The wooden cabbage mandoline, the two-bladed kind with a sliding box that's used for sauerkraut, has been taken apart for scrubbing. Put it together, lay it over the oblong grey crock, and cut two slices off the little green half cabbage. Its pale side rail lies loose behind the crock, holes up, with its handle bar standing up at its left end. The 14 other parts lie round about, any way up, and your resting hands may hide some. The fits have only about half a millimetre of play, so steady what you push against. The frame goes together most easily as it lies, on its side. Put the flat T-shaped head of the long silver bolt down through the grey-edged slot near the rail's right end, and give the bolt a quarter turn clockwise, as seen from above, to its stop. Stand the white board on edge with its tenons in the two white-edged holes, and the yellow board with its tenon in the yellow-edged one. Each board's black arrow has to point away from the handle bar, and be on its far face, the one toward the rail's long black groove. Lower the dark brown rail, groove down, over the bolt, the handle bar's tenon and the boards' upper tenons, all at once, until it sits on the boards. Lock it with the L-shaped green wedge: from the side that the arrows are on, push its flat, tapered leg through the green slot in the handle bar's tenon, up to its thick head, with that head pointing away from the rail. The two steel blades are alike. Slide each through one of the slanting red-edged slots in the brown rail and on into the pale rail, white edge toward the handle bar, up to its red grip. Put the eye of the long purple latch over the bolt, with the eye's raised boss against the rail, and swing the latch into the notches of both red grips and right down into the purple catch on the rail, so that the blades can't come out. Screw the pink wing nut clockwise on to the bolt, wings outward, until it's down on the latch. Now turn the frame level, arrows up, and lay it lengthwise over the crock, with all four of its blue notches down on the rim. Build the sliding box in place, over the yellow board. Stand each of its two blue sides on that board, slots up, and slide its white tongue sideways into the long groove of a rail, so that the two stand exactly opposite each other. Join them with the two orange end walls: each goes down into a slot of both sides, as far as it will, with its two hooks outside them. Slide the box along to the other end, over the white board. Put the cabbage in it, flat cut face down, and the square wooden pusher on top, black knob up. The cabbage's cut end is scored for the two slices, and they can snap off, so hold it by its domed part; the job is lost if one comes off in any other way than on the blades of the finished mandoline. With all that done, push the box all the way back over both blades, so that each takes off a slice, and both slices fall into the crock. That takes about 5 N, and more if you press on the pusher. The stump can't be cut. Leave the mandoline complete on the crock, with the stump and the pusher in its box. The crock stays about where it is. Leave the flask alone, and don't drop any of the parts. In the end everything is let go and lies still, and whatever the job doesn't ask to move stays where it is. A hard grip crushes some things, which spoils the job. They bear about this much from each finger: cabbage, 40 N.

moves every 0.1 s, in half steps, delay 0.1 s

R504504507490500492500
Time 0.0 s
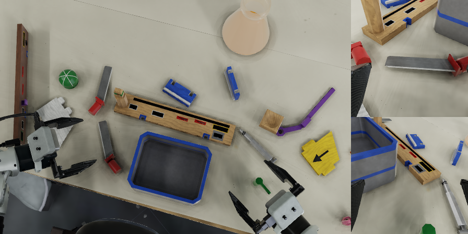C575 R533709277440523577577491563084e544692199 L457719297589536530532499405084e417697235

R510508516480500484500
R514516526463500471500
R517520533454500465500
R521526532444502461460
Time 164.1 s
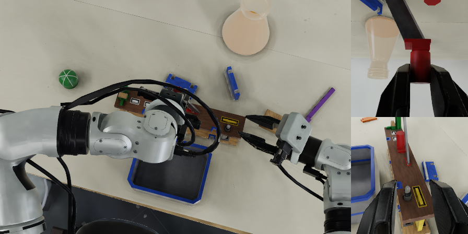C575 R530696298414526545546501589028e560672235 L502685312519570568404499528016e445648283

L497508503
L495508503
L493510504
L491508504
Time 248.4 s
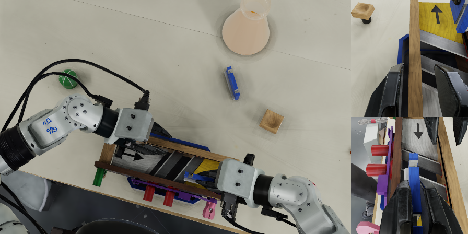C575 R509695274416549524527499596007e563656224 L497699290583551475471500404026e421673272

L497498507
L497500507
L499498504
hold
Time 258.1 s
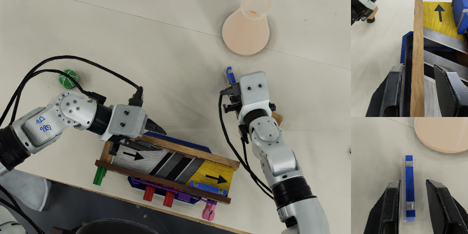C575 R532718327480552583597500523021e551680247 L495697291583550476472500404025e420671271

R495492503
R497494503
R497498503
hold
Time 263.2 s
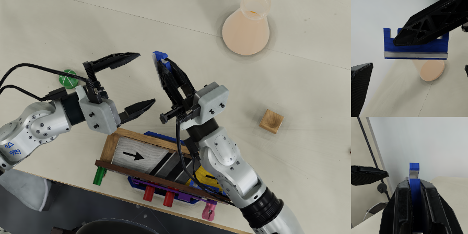C575 R495667319450475583579527555007e545689245 L489672313591510541523569431081e412669263

hold
hold
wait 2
L514498507
L525498513
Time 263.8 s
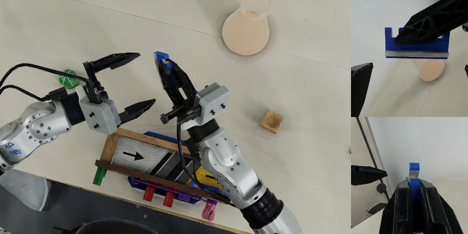C575 R495667319451475583579527555007e545689245 L489672313591510541524569431081e412669263

L521502512
L517510511
L517510511
L520508508
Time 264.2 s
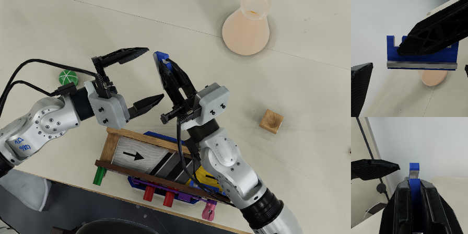C575 R495667319451475583579527555007e545689245 L493671315591509541524569432081e415671266

L516508509
L511506506
L513506505
L515506505
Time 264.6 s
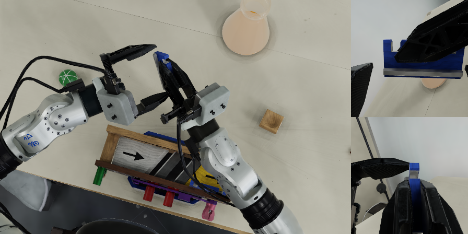C575 R495667319451475583579527555007e545689245 L496672316591509541524569431081e417673268

L513504505
L507502505498500502460
L502502502498500502460
L502500500498500500460
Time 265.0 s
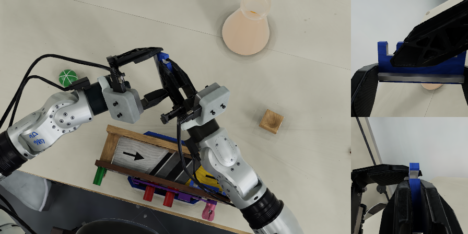C575 R495667319451475583579527555007e545689245 L498672317591510541524568431066e418674270

L500500502500500500460
L500500502500500500460
L500500502500500500460
hold
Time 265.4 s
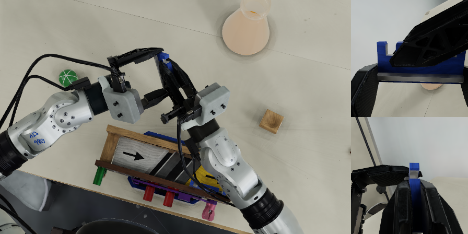C575 R495667319451475583579527555007e545689245 L498672317591510541523568431065e418674270

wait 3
R500500500500498500515
R500500500500498500515
R507498492500500500511
R517498486 L501500496
R525492472 L501500496
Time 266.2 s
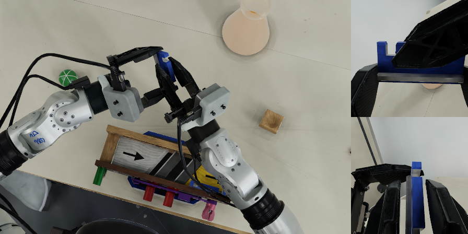C575 R495667318450475583579526555021e546689244 L497673317590510541524568431065e419673270

R529488463 L502500498
R521478465509494492500 L504504479504512509490
R512470469516488480500 L506510462510522516490
R507472466527482463500 L508516435518538529490
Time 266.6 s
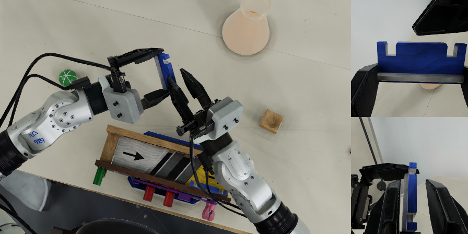C575 R500666312448475582579522557021e551687239 L498673316592512538520569431065e418673270

R507478458534476450500 L511520418525548538490
R510484453541474444500 L511524408525556542490
R512490452541474442500 L510528406526556544490
R515496456541476444500 L506530407526556544490
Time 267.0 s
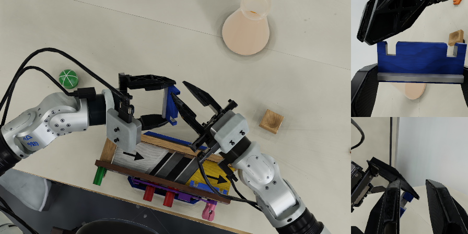C575 R501663304429478567570487570021e557680235 L500675302595528514485579440065e417669270

R517498457541478442500 L506530407526556544490
R518502459541478442500 L508526406523556540490
R517500457541476442500 L507528417521550539490
R517502457541476444500 L504524436515538532490
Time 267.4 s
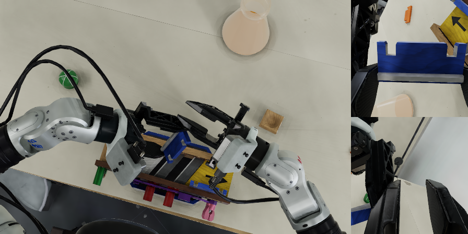C575 R503663296414492551547448571021e560673232 L502679286586551489449579465065e420666273

R517500457543476442500 L502520451511528524490
R515502458543476442500 L501514475503512516490
R517502457543476442500 L500510490500504508490
R517506457543476442500 L498506498
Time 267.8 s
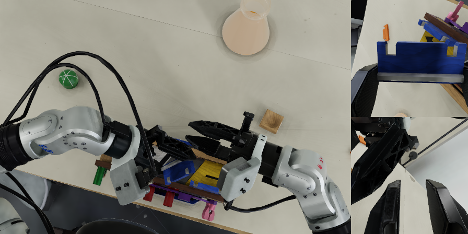C575 R505665288408514537512421560021e562668230 L503681278576562480435573480065e423665275

R516506460543476442500e503480493
R516508460543476442500e503482493
R516508460543476442500
R514510460541476442500
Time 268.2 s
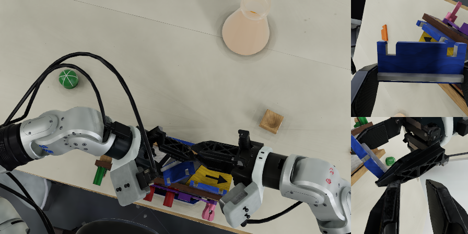C575 R507667280412539528473411537021e563664229 L503681277575562479434573480065e423665275

R512510463541476442500
R511514465538478447500
R508518470536480449500
R502518479528484461500
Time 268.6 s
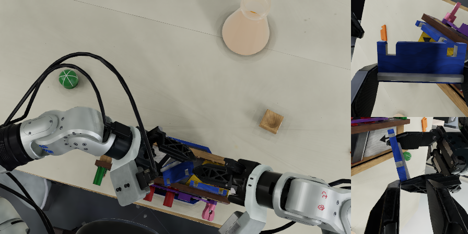C575 R508669273425561528439421508021e563660227 L502682277575562479434572480065e423665275

R498520490520490469500
R498512498511496483500
R500506502503502495500
R503502503
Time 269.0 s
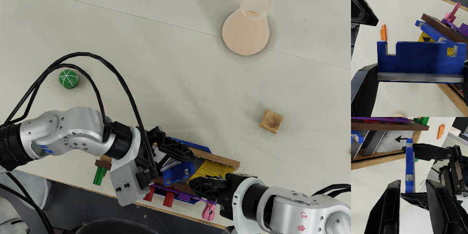C575 R507672270435569531426433493021e563658227 L502682277575563479434572480065e423665275

R503498505
R503496505
R505498505
R503498503
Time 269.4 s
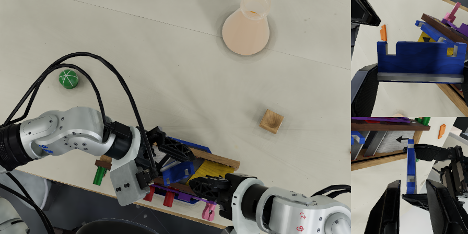C575 R507672271435569531426433494021e563658226 L502682277575563479434572480065e423665275

hold
hold
hold
hold
hold
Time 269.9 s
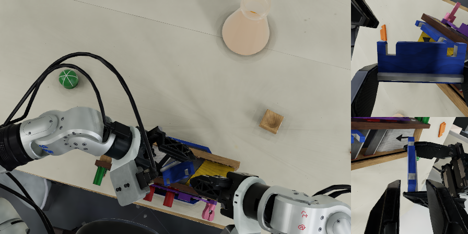C575 R508672271435569532426432495021e563658227 L502682277575563479434572480065e423665275

hold
R491510504498500500500
R480522511496502499500
R472532514
R474536512
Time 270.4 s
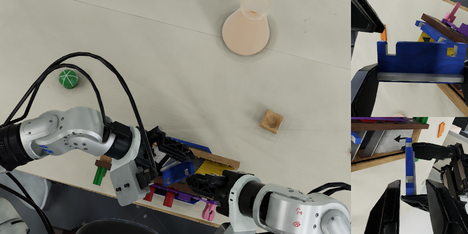C575 R505673272434569531427432496021e563659228 L502682277575563479434572480065e423665275

R482530510
R483524508
R485518507
R485516507
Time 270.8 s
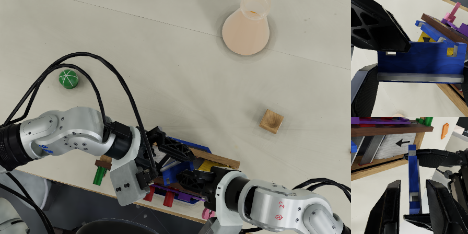C575 R502678273435570531427432498021e562662232 L502682277575563479434572480065e423665275

R485514507
R487514505
R487514505
R486512503
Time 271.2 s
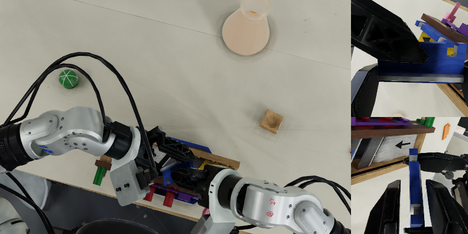C575 R500680275435570531427432499021e562664234 L502682277575563479434572480065e423665275

R490508502502498500479
R494504501502498500479
R496500501502498500492
R498502500502498500494
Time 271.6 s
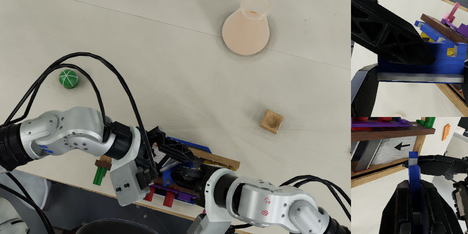C575 R499681275435569530427432498007e561665235 L502682277575563479434572480065e423665275

R498502500502498500494
R498500500502498500494
hold
hold
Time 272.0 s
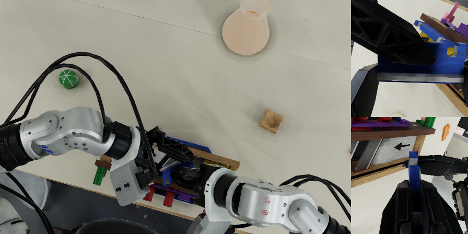C575 R499682275435569530427432498007e561666235 L502682277575563479434572480065e423665275

L502498500502500498515
L502498500502500498515
L493492504500500500512
L483488506
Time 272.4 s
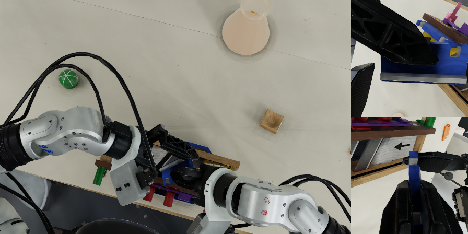C575 R499682275435569531427432498007e561666235 L502681277576562479435573479078e423665275

R503504493488496490494 L471478508
R507510486477492480494 L465468510
R517510484453500482494 L474484512490494500500
R528512486433514484494 L486502511478486501500
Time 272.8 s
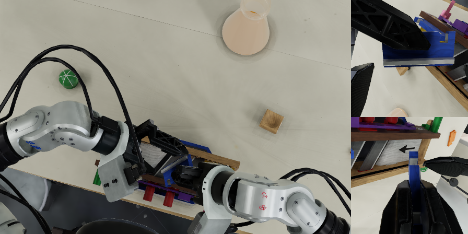C575 R500682274440576524421438500007e560664238 L498678279575563479434572479079e420663273

R532504495425530494494 L495524515462476504500
R531500500427542502494 L496532521450468507500
R530494508434550506494e501466496 L495540524445464510460
R527488513441554509494e502462491 L497540523443464510460
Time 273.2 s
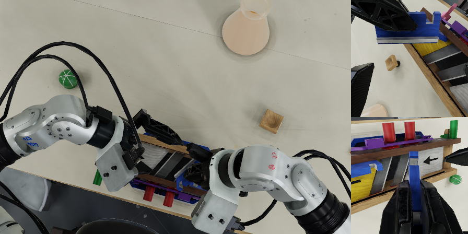C575 R505683274446584501422449536007e559660242 L496682281577560477437563455072e419664272

R528488516445560510494 L497542523442462508461
R526490517445562512494 L497542523442462508481
R527488521450564513494 L497542523442464508493
R525486523452564513494 L499540523442464508500
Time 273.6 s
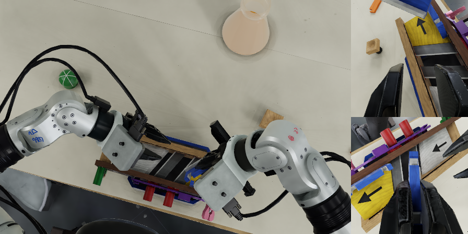C575 R509681277441581493443465574007e559655241 L496689286579556475448539424027e419666272

R524486526454566514494 L498540521444466508500
R524486526454566514494 L498538519449466509500
R524492526455566518494e502480489 L501532514459474507500
R522496524457566519494e501482487 L502526510468480505500e509520502
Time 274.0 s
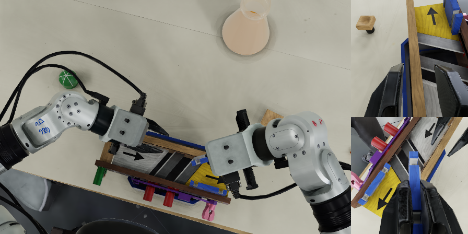C575 R513680281433574495478487597007e560653240 L495695290582552475465511407026e420669272

R519506522458566523494 L503514503482490502500
R514514519459566527494 L500504502492496502500
R502544508483554534494 L500494502
R489568494504544536494 L502496500
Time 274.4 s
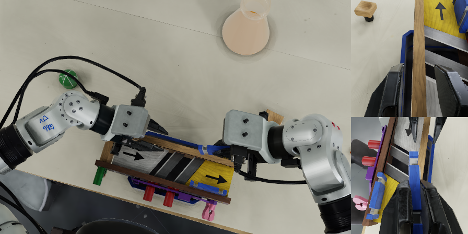C575 R516683284424565507518511598007e560653237 L495699291582551476472499404026e420671272

R474558485522520526494 L502494500
R469526490534502515494 L502494498
R479512496530496506494 L502496498
R490514494523496501494
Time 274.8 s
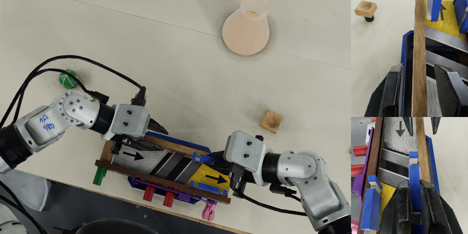C575 R513694282417552521529507595007e563657230 L496698291582551475472499404026e421671272

R496504499514498499494
R500500498508500498494
hold
R504498499
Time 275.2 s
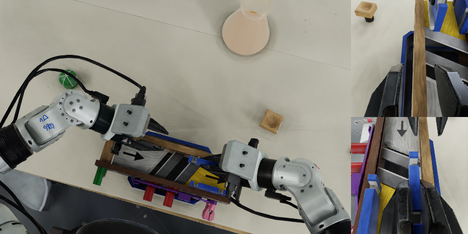C575 R511696281417550524528500596007e563658229 L496698291582551475472499404026e421671272

R504498499
R504498499
hold
hold
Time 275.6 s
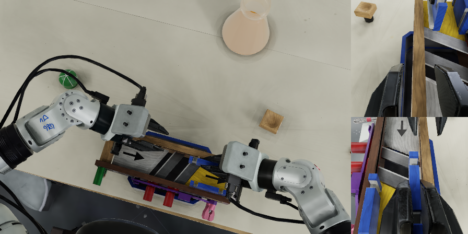C575 R512696281417550524528500596007e563658229 L496698291582551475471499404026e421671272

hold
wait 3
L511506496
L521512493502504500500
L519512494
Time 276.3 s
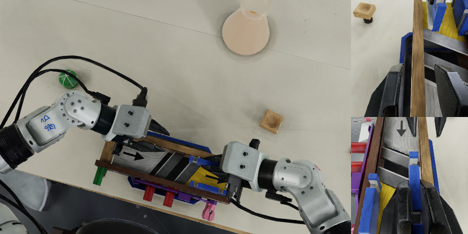C575 R512695281417550525528499596007e563657228 L497698290583550474471499404026e421672273

L514516497
L513516501
L514516499
L512516499
